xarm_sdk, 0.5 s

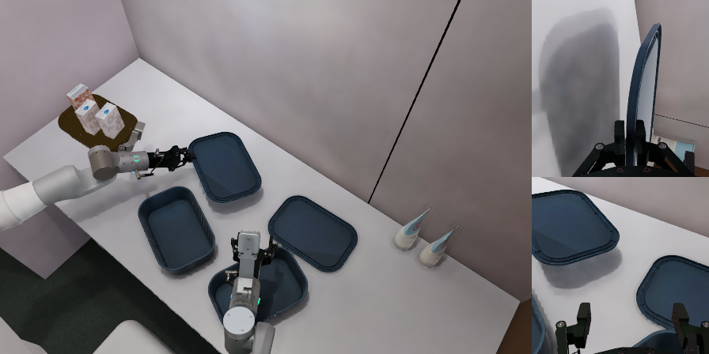R 557 -226 191, 80 46 -38, 50 -87 0, 69. L 689 120 87, 79 -46 -41, 35 -20 91, 8. Camera 247 -481 1120, 43 31 -85, 59 -81 0
right.set_servo_cartesian([556.6, -226.2, 191.4, -179.6, -67.9, 29.5])
right.set_gripper_position(846)
left.set_servo_cartesian([689.0, 120.1, 87.4, 114.1, 0.1, 59.9])
left.set_gripper_position(94)

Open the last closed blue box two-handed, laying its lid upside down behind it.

right.set_servo_cartesian([556.6, -226.4, 191.4, -179.6, -68.0, 29.5])
left.set_servo_cartesian([685.3, 119.7, 48.0, 117.0, 0.2, 59.6])
left.set_gripper_position(0)
